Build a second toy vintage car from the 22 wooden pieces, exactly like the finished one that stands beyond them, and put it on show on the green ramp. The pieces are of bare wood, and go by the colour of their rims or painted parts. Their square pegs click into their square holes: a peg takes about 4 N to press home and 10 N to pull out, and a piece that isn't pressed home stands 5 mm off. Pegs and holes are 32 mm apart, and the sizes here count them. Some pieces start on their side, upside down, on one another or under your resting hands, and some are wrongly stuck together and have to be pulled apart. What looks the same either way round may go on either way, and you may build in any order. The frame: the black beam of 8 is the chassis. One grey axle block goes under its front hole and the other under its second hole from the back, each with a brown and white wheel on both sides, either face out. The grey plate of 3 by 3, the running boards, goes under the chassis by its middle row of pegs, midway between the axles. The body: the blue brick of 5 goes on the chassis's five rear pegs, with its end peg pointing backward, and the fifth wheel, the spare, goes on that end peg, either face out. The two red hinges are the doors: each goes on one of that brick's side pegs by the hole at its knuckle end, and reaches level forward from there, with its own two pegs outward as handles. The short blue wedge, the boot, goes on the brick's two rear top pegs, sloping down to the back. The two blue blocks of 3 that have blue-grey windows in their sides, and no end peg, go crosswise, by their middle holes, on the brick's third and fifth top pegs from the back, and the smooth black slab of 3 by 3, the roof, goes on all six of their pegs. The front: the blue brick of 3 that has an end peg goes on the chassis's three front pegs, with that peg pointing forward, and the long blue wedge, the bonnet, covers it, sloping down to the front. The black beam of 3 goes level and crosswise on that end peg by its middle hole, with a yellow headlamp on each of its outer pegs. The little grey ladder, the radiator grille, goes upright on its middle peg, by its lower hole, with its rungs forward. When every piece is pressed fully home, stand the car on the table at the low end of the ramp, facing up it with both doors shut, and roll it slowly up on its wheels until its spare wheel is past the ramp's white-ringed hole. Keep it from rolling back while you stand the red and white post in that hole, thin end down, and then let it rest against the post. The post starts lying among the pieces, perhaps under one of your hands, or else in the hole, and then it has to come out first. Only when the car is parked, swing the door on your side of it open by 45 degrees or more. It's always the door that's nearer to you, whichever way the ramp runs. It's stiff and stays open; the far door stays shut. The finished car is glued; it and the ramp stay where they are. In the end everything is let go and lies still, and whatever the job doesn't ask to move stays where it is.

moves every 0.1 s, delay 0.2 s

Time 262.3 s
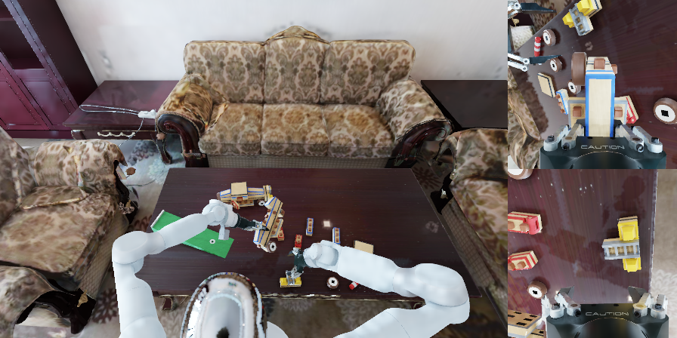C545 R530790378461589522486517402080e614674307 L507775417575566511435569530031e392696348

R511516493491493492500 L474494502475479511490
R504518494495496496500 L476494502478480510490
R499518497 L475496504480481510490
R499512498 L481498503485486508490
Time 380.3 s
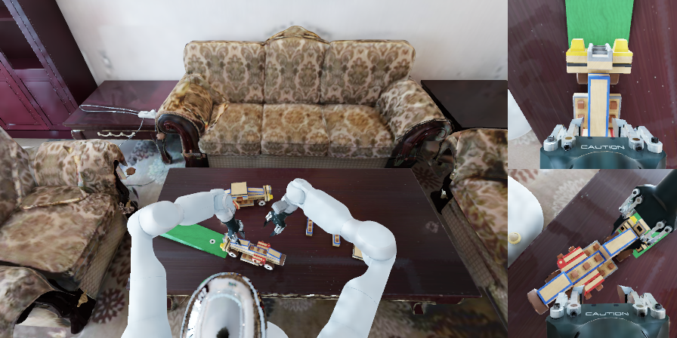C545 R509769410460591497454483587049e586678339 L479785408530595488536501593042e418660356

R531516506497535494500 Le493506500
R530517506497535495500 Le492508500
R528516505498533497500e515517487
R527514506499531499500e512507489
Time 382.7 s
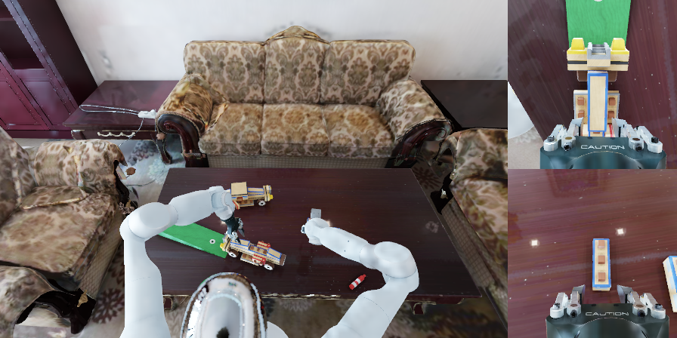C545 R566801430510587549598500479049e599687328 L479782408530595488536500593042e412663355

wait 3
R501508503
R503515506500501500500
R503519507
R502517508
R502510506
R502509505
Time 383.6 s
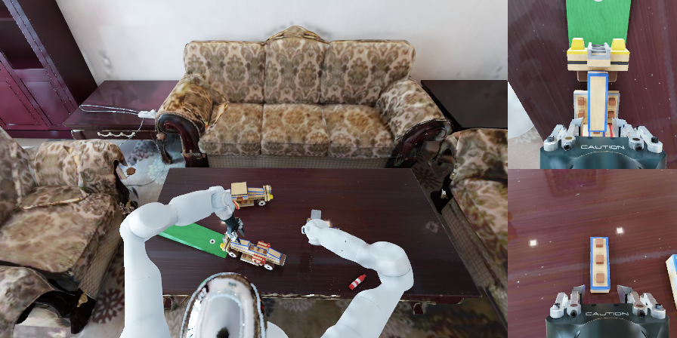C545 R567807432510587549598501479049e597690330 L479782408530595488536500593042e412663355

R501509506
R500510505
R501507503
R501507503
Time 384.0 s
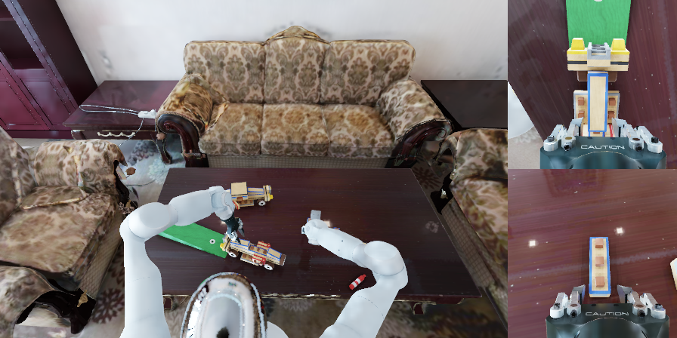C545 R568810435510587549598501478049e595693332 L479782408530595488536500593042e412663355

R500507503
R499507503
R500507503
R500505502e499507500
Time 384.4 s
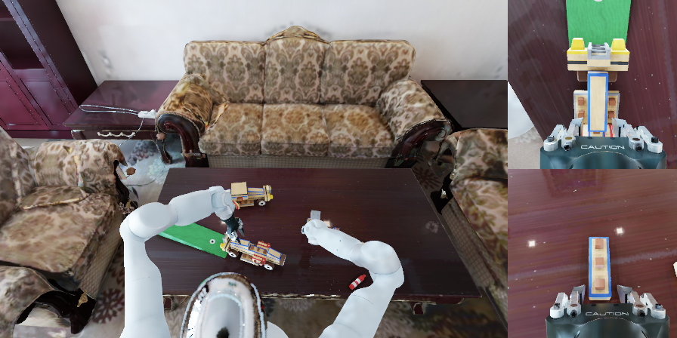C545 R568813436510586549598501478049e593695333 L479782408530595488536500593042e412663355

R500502501500500499460e500506499
R499500500500500500460
R500500500500500500462
R500500500500500500469
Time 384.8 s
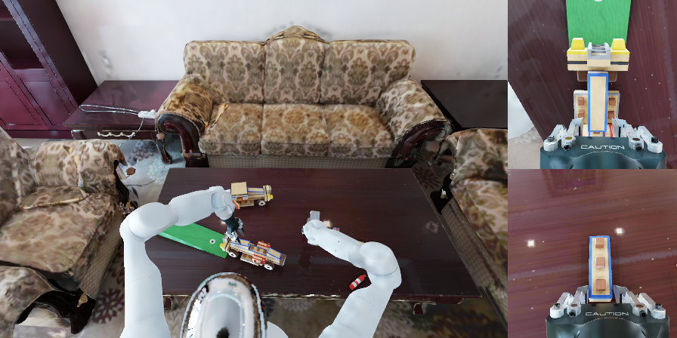C545 R568815437511586549598500478035e592697333 L479782408530595488536500593042e412663355

R499500500500500500469
R499500500500500500469
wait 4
R498487499
R496475497
R487455495501501501490
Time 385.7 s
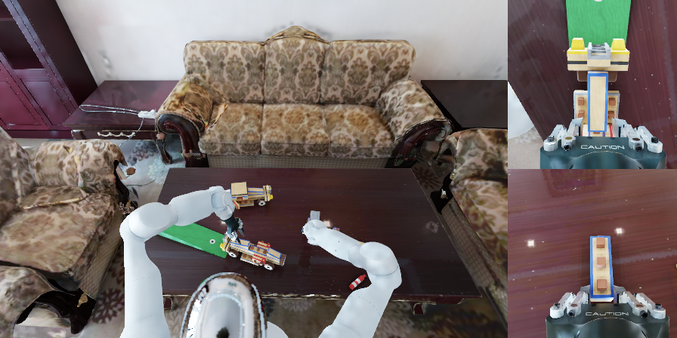C545 R568814436511587549598500478031e593696333 L479782408530595488536500593042e412663355

R479442490501502501490
R472436488e517481485
R471435487501500501490e515486486
R470438485500502501490
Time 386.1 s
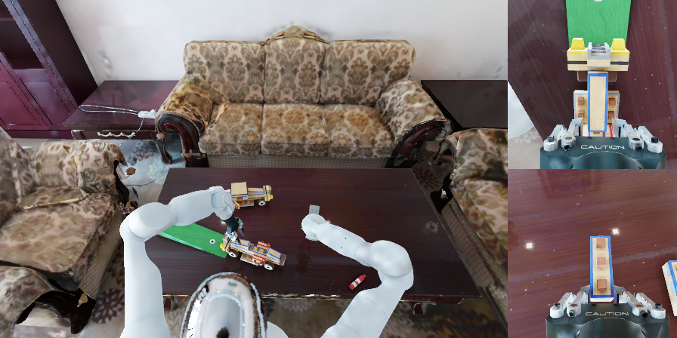C545 R564796433513587548597499475031e598688330 L479782408530595488536500593042e412663355

R467438484
R458449478501501501490
R452460472e497496504
R443479466501500501490e490504511
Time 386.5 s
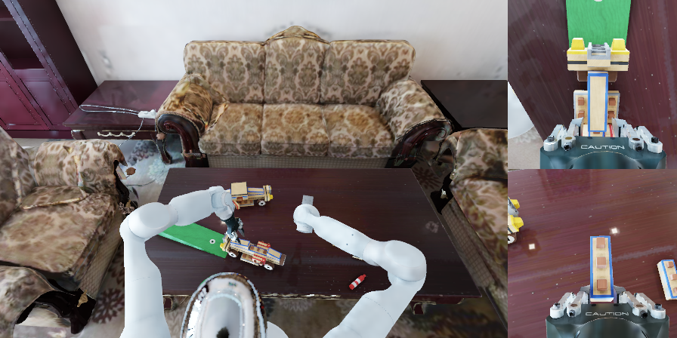C545 R553772425515587547596499472031e601682327 L479782408530595488536500593042e412663355

R439491464501501501490
R439504461
R440507462500500500490
R446520464499502500490
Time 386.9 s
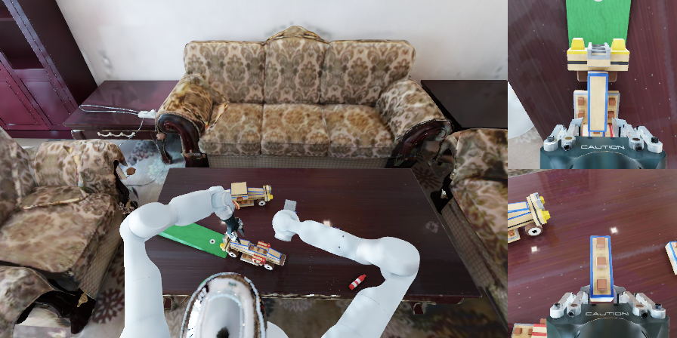C545 R531764412516586548595500468031e596682331 L479782408530595488536500593042e412663355

R447530466
R458536471499501500490e463507524
R465537475e464503521
R480528487
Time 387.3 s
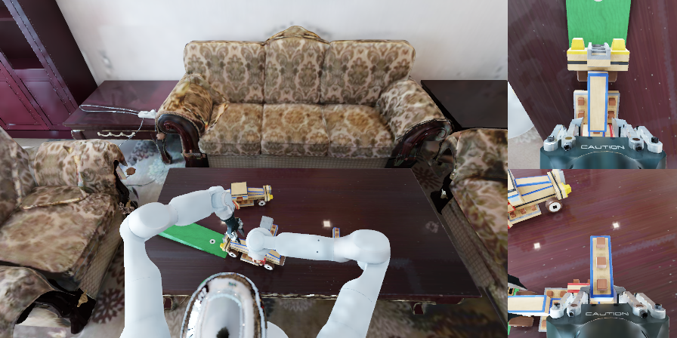C545 R509773398517587547594501465031e583687342 L479782408530595488536500593042e412663355

R489523493501500500490
R496519498e487497506
R498518498e488492506
R502507503
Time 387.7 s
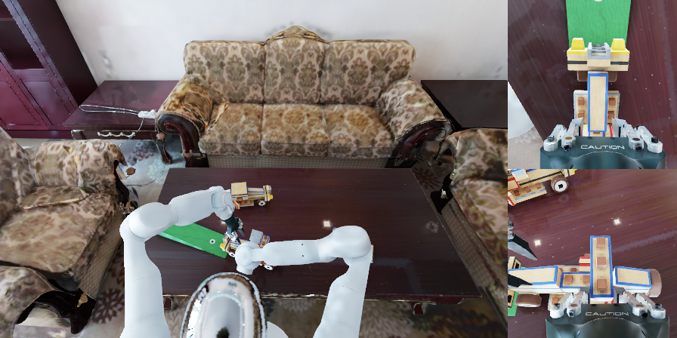C545 R501784392517587547594501465031e573689347 L479782408530595488536500593042e412663355

R502502502
hold
hold
hold
